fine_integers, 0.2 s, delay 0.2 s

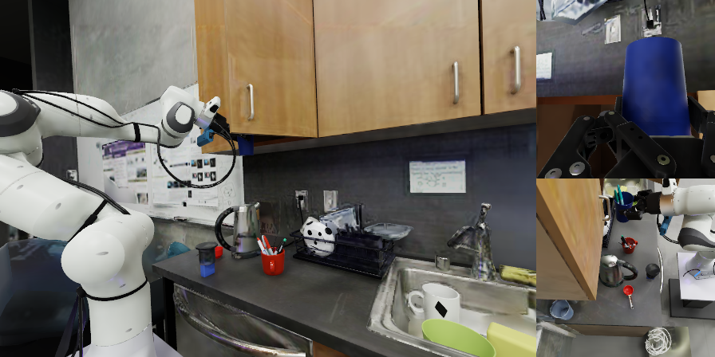R 509 71 529, 85 -29 -43, 33 94 2, 71. Camera -184 -547 377, 81 59 -2, 59 -81 -4
50874,7056,52938,3508,19896,-1987,7083

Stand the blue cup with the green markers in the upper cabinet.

54667,891,62215,3173,20418,-1973,3057
